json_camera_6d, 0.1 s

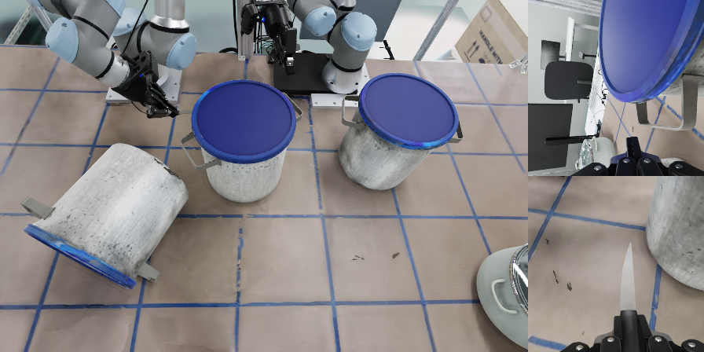R -272 -192 852, 48 31 82, 24 86 -46, 17. L 67 -277 755, 23 97 -9, -27 16 95, 1. Camera 795, 6 -49 -87
{"right": {"position": [-0.272, -0.192, 0.852], "rotation": [0.846, -0.415, -0.335, 0.238, 0.856, -0.458], "gripper": 0.017}, "left": {"position": [0.067, -0.277, 0.755], "rotation": [-0.935, 0.189, -0.300, -0.274, 0.155, 0.949], "gripper": 0.001}}

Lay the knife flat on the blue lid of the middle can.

{"right": {"position": [-0.225, -0.233, 0.804], "rotation": [0.862, -0.387, -0.327, 0.214, 0.863, -0.457], "gripper": 0.000}, "left": {"position": [0.068, -0.277, 0.755], "rotation": [-0.935, 0.188, -0.300, -0.274, 0.155, 0.949], "gripper": 0.000}}
